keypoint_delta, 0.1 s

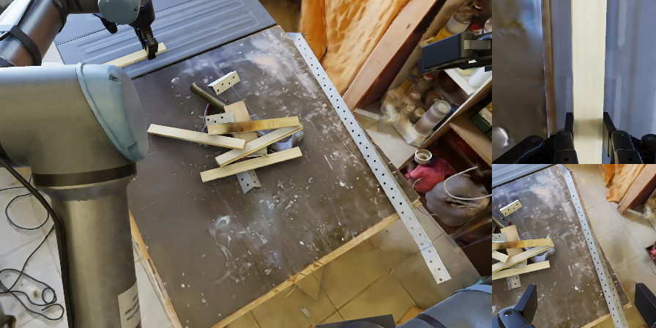R 295 340 319, -6 87 49, 99 1 11, 88. L -229 744 706, 0 100 0, -50 0 87, 27. Camera 779, 5 90 44, 100 -6 0

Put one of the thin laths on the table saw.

L500520501512500477489500516
